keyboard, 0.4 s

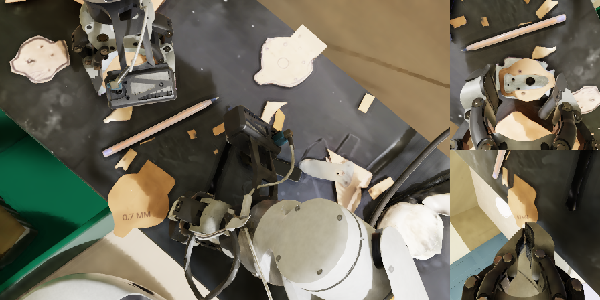R -57 731 79, -65 72 25, 67 70 -27, 0. L -113 725 242, 5 92 -38, -98 -3 -20, 71. Camera 774, 0 98 20, 100 0 0

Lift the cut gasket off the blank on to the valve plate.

L> f8 w10 e4 x12
